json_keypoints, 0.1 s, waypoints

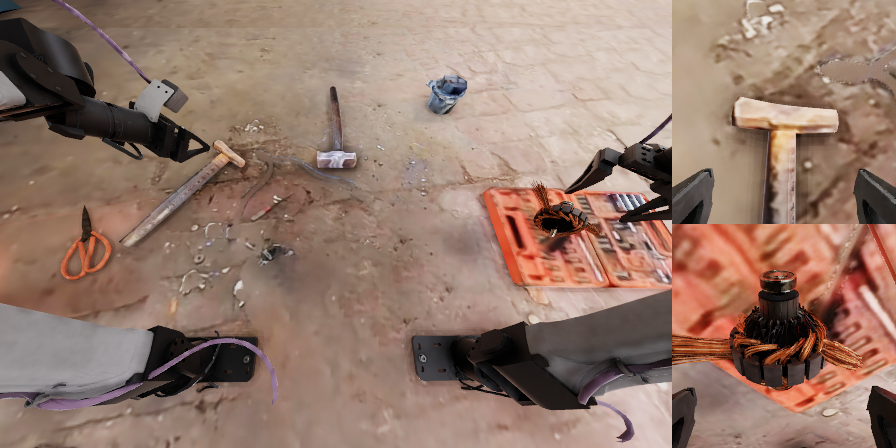R 269 -507 135, -13 8 -99, -67 -74 3, 89. L 449 333 116, 54 -29 -79, -55 -83 -7, 70. Camera 97 -1 448, 38 -1 -92, -1 -100 0
{"right": {"points": [284.7, -516.2, 253.4, 305.5, -466.8, 133.0, 232.3, -547.3, 136.6]}, "left": {"points": [383.7, 368.3, 210.6, 423.8, 295.8, 112.9, 473.5, 370.6, 119.2]}}

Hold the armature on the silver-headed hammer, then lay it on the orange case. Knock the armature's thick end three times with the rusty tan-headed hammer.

{"right": {"points": [275.4, -517.5, 270.3, 305.3, -469.8, 151.0, 228.9, -548.2, 150.7]}, "left": {"points": [376.0, 366.5, 196.2, 406.1, 290.5, 97.4, 455.2, 366.0, 95.4]}}
